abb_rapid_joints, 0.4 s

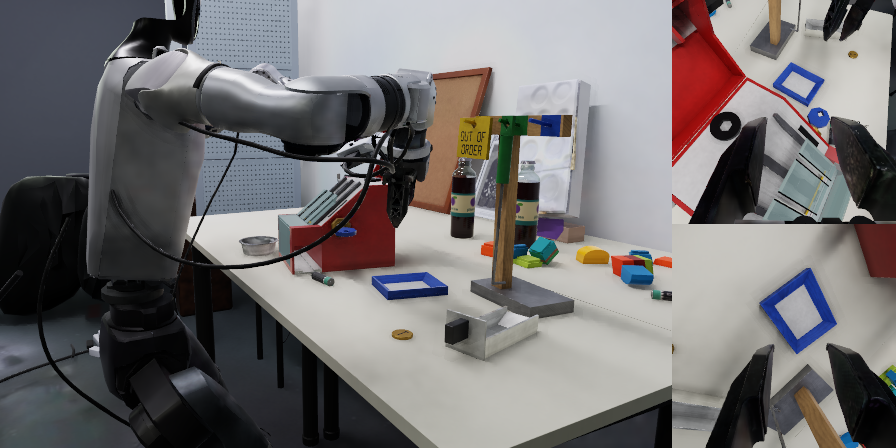R joints -60 -68 40 8 0 -24 81, 304 -163 129, 10 31 -95, 67 68 29, 37. L joints -71 66 -34 -11 -68 56 -38, 310 52 212, 26 -80 -55, -94 -34 6, 43. Camera -95 -803 259, 42 89 -19, 91 -42 -1
T_ROB_R: MoveAbsJ [-59.8,-67.5,40.5,7.5,0.3,-23.7,81.2], vmax, fine, tool0;
T_ROB_R: g_MoveTo 36.8;
T_ROB_L: MoveAbsJ [-70.5,66.3,-34.4,-11.0,-68.4,55.8,-38.1], vmax, fine, tool0;
T_ROB_L: g_MoveTo 43.2;

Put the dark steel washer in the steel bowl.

T_ROB_R: MoveAbsJ [-49.6,-62.2,46.6,8.0,19.9,-9.4,72.0], vmax, fine, tool0;
T_ROB_R: g_MoveTo 36.7;
T_ROB_L: MoveAbsJ [-83.8,52.0,-49.8,14.3,-45.5,46.9,-58.0], vmax, fine, tool0;
T_ROB_L: g_MoveTo 43.8;
